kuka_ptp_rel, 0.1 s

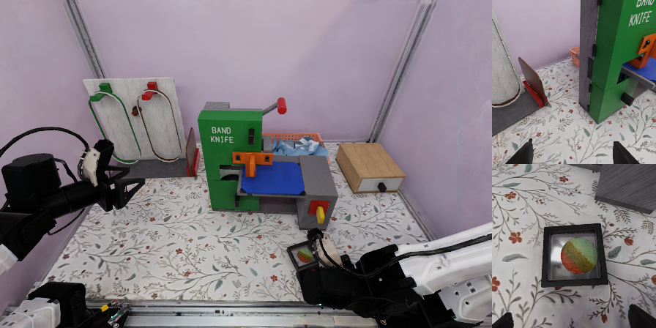R joints 90 78 35 -31 38 64, 111 -165 53, 63 20 -75, 31 -95 0, 91. L joints -4 36 32 -15 32 10, 252 292 252, 76 -59 -26, -62 -79 -1, 67. Camera -174 6 647, 77 1 -64, 0 -100 -1

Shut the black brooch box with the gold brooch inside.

R: PTP_REL {A1 0.13, A2 0.00, A3 0.02, A4 -0.16, A5 0.04, A6 0.17}
R: GRIP(91.7)
L: GRIP(65.8)
